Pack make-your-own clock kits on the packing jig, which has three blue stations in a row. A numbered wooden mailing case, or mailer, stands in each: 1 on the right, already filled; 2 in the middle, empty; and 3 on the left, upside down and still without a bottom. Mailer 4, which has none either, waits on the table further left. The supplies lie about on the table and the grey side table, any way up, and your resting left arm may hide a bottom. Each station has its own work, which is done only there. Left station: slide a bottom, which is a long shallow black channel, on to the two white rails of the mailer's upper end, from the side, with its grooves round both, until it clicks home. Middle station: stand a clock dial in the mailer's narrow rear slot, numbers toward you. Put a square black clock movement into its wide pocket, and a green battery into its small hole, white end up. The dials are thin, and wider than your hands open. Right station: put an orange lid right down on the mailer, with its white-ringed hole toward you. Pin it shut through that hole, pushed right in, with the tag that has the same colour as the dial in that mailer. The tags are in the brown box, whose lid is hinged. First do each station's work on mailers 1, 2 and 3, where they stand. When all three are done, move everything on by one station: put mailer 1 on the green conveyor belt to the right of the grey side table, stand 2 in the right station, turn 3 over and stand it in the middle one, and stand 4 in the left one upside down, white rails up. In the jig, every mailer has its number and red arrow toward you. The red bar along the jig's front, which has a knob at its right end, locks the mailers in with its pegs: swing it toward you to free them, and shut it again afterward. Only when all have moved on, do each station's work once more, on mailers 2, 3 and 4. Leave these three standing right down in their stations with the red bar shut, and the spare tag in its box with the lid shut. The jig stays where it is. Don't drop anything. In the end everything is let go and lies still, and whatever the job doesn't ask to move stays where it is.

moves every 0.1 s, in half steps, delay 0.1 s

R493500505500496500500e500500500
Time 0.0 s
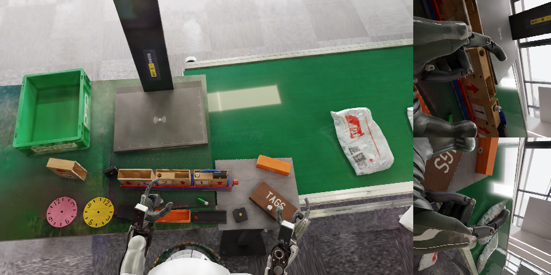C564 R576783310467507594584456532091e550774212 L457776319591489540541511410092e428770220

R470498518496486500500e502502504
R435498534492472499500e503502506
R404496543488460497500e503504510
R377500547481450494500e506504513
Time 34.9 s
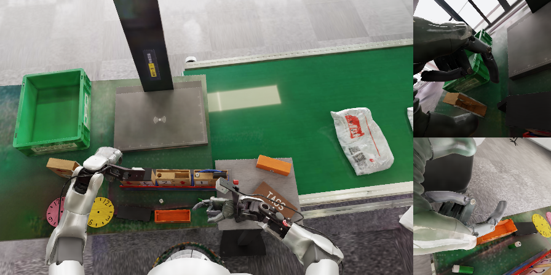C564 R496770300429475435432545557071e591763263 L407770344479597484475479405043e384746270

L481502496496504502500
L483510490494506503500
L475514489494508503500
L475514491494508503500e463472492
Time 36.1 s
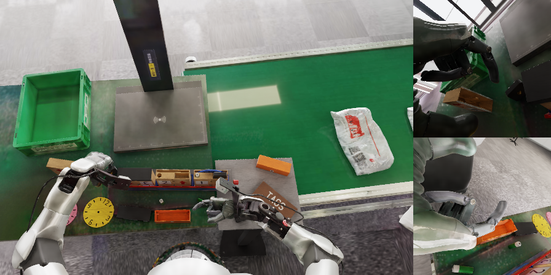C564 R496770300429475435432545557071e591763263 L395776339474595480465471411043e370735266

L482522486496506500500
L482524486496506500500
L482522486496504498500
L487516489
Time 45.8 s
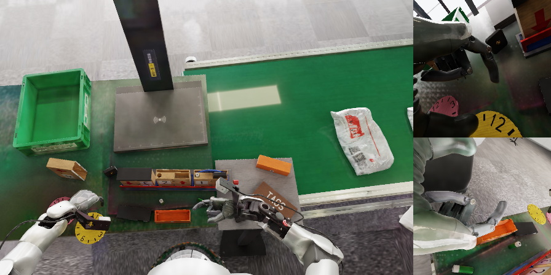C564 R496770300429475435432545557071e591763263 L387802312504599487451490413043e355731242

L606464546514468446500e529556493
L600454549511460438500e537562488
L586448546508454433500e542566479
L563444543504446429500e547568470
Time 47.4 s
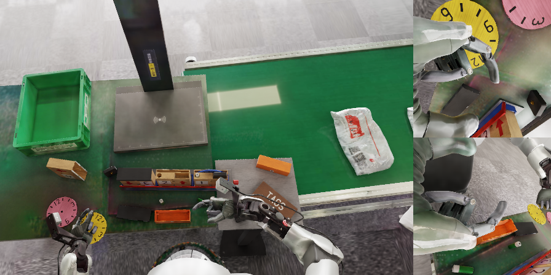C564 R496770300429475435432545557071e591763263 L378796305544500590554420474043e398765204

L460546380484454448500e560486441
L469536389487460453500e553484450
L479526402490466463500e546484458
L485518419493472471500e536484466
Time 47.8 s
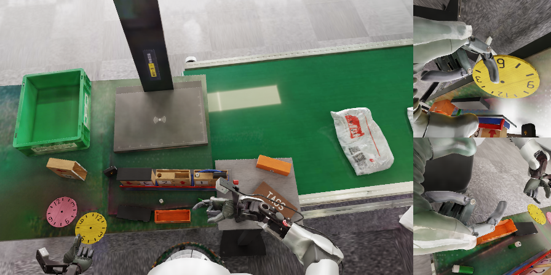C564 R496770300429475435432545557071e591763263 L370804282514500599525403496043e409763193

L491512441495478478500e528488477
L496506464499488488500e517492486
L500504486500496496500e509498495
hold
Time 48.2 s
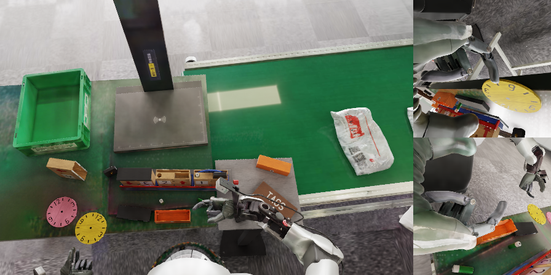C564 R496770300429475435432545557071e591763263 L368806272502501600513401501043e414761188

hold
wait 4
L505510506e496502502
L512534515500506504500e483502506
L523558526503514510500e465504510
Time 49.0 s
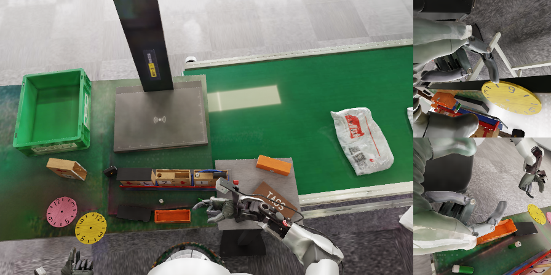C564 R496770300429475435432545557071e591763263 L369808272502501600513401501043e413761189

L525570523501516512500e455504513
L524564513501514510500e457502513
L513542505501508506500e469500510
L504520502e487500506
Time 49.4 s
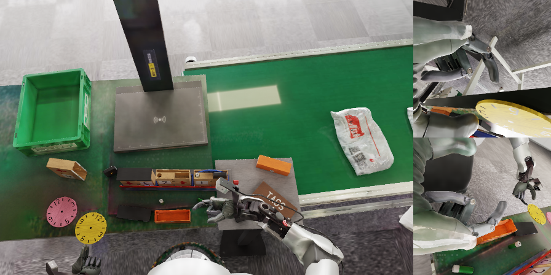C564 R496770300429475435432545557071e591763263 L373821276511499599520402497043e406761191

L500504502
hold
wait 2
L501500508500502502488
L502500514500502502488
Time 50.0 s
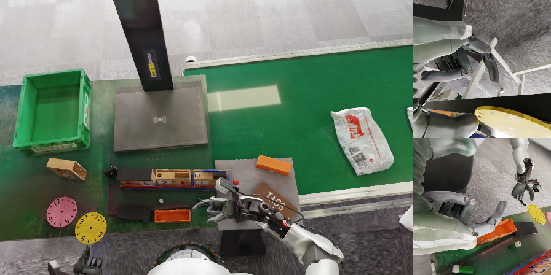C564 R496770300429475435432545557072e591763263 L374822276512500599520402497041e405762192

L502500516498500500495
L502500514e522512516
L502496514e526512517
L502496514
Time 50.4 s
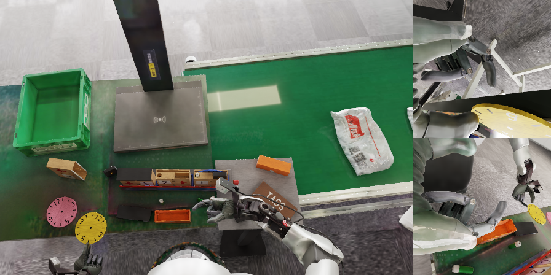C564 R496770300429475435432545557072e591763263 L374822279513501599521402498033e406763194

L501498512
L501500512
L503500510
L503502508
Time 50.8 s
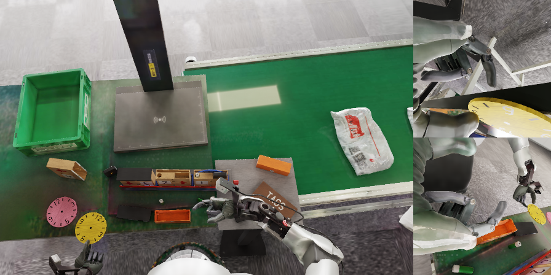C564 R496770300429475435432545557072e591763263 L374822281512500599521402498033e408764196

L503502510
L503502510
L501500510
L501500510
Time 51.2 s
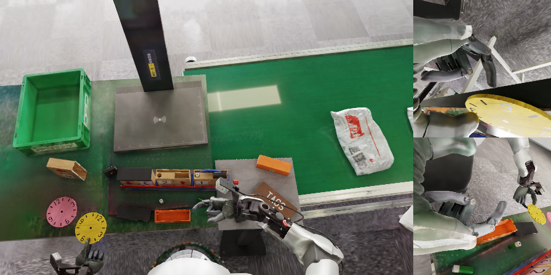C564 R496770300429475435432545557072e591763263 L375822283512500599521402498033e408765197

L501500510
L501502510
L500502504500500500469
L500500502500500502469
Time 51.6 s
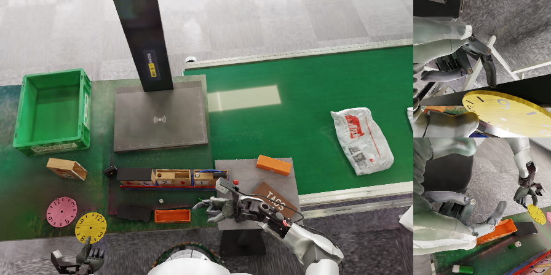C564 R496770300429475435432545557072e591763263 L375822285512500599521402498021e408765198

L500500500500500502493
hold
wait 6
L500488500
L502476500
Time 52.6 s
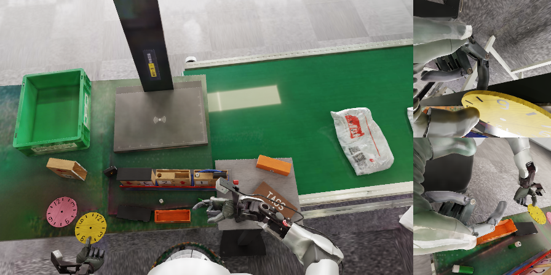C564 R496770300429475435432545557072e591763263 L375821285512500599521402498004e408765198

L502470502
L500470500
L498474500
L500474502
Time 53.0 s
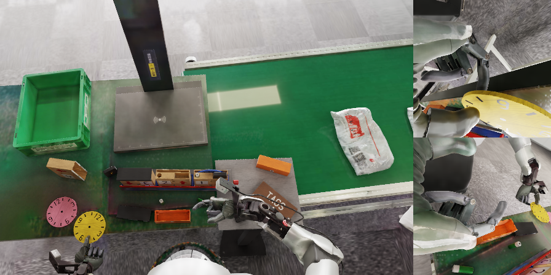C564 R496770300429475435432545557072e591763263 L376816285512500599521402498004e408764196

L502472504
L502470504
L504470504
L504470504
